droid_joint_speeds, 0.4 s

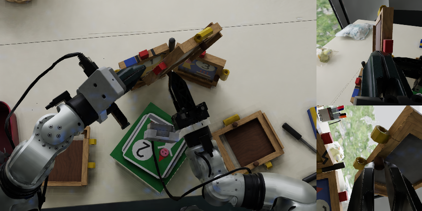R joints -47 -40 67 -32 -31 61 -18, 348 -29 211, 93 33 19, -13 -18 97, 11. L joints -61 48 1 -27 -60 67 -15, 332 31 304, 60 -77 -20, -80 -56 -22, 0. Camera 85 14 946, 28 -2 -96, -6 -100 0

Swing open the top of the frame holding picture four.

[0.00, 0.00, 0.00, 0.00, 0.00, 0.00, 0.00, 1.00, -0.12, -0.38, -0.06, -0.13, -0.17, 0.31, 0.53, 1.00]
